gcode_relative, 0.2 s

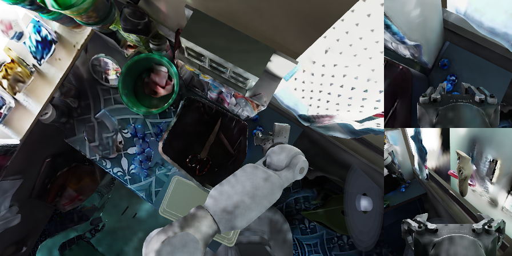R 297 -458 288, 75 33 -57, 38 -92 -3, 102. L 596 28 61, 31 -3 -95, -10 -100 0, 34. Camera 562 232 986, 6 7 -100, 0 -100 -7

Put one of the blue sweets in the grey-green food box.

T2 G91 G1 X6.4 Y0.5 Z-22.8 A0.2 B0.1 C0.0 S33.2
